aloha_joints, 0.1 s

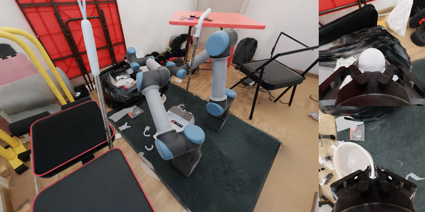R joints -184 -74 121 -136 -69 -4, 493 -60 207, 1 36 -93, 0 -93 -36, 8. L joints -207 -27 34 -126 -86 -4, 940 -49 305, 47 -15 -87, -36 -93 -3, 77. Camera -135 694 943, 49 -56 -67, -75 -66 1
[-3.609, -0.476, 0.596, -2.202, -1.497, -0.064, 0.90, -3.206, -1.285, 2.116, -2.381, -1.205, -0.067, 0.10]

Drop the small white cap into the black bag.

[-3.609, -0.478, 0.599, -2.205, -1.497, -0.064, 0.49, -3.206, -1.285, 2.116, -2.381, -1.205, -0.067, 0.00]
